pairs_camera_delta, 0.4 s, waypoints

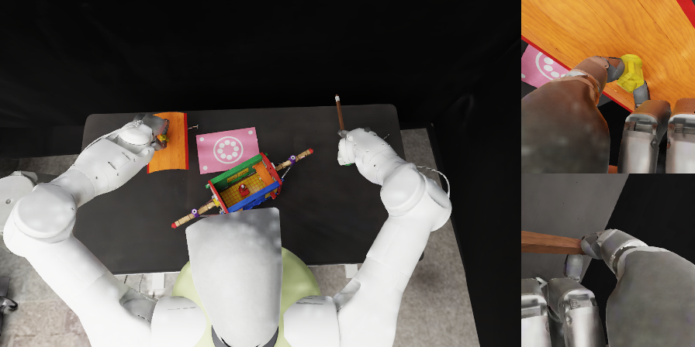R 292 -143 1245, -45 -17 88, -88 -6 -47, 7, tips -37 -85 194, -35 -98 193, -20 -74 103, 1 -77 96, 20 -84 87. L -314 -115 1156, -4 26 96, -10 -96 26, 17, tips -42 80 196, -41 105 197, -20 74 102, 0 76 96, 18 82 86. Camera 1217, 1 -33 -94

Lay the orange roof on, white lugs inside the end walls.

R: position x=-7 y=-2 z=-8 rotation rx=-0.2 ry=-3.2 rz=+2.6 grip=-7 middle middle_x=+0 middle_y=+0 middle_z=+0 | L: position x=+20 y=-5 z=-12 rotation rx=+0.9 ry=+1.4 rz=+3.2 grip=-17 middle middle_x=+0 middle_y=+0 middle_z=+0
